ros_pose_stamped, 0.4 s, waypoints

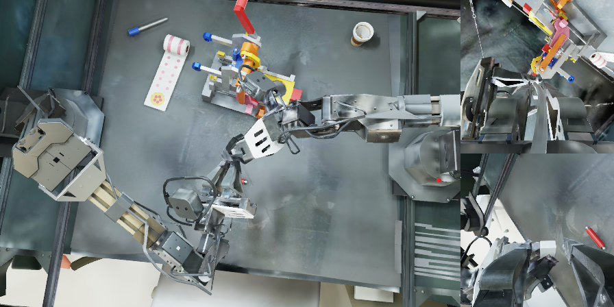R -60 29 220, -18 70 -69, 53 -52 -67, 34. L -79 25 208, 98 -15 -16, 3 80 -60, 10. Camera -196 22 919, 19 1 -98, 9 -100 1
right_pose: {position: {x: -0.0601, y: 0.0285, z: 0.2200}, orientation: {x: -0.871, y: -0.295, z: -0.026, w: 0.391}}
right_gripper: {position: 0.0345}
left_pose: {position: {x: -0.0785, y: 0.0254, z: 0.2079}, orientation: {x: -0.185, y: 0.738, z: -0.254, w: 0.597}}
left_gripper: {position: 0.0100}

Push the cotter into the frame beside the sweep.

right_pose: {position: {x: -0.0598, y: 0.0307, z: 0.2164}, orientation: {x: -0.872, y: -0.294, z: -0.029, w: 0.391}}
right_gripper: {position: 0.0355}
left_pose: {position: {x: -0.0787, y: 0.0253, z: 0.2077}, orientation: {x: -0.185, y: 0.738, z: -0.254, w: 0.597}}
left_gripper: {position: 0.0000}
